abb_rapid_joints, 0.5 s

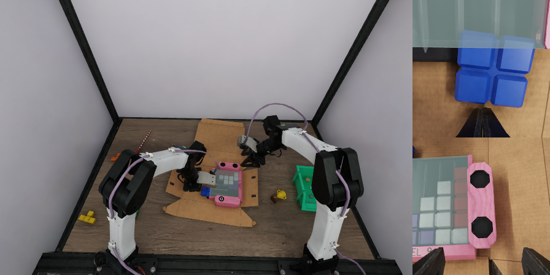R joints 12 113 88 -49 -36 -65, 396 -116 103, 8 61 -78, 99 -14 -1, 55. L joints -33 111 73 -45 13 61, 295 79 18, -3 -24 -97, -100 6 1, 0. Camera -130 48 804, 68 0 -73, 2 -100 1
T_ROB_R: MoveAbsJ [12.3,113.3,88.0,-49.2,-35.9,-65.3], vmax, fine, tool0;
T_ROB_R: g_MoveTo 55.4;
T_ROB_L: MoveAbsJ [-32.6,111.2,72.8,-45.2,13.2,61.1], vmax, fine, tool0;
T_ROB_L: g_MoveTo 0.0;

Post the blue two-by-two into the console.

T_ROB_R: g_MoveTo 56.4;
T_ROB_L: MoveAbsJ [-35.7,111.4,73.9,-46.3,12.8,59.7], vmax, fine, tool0;
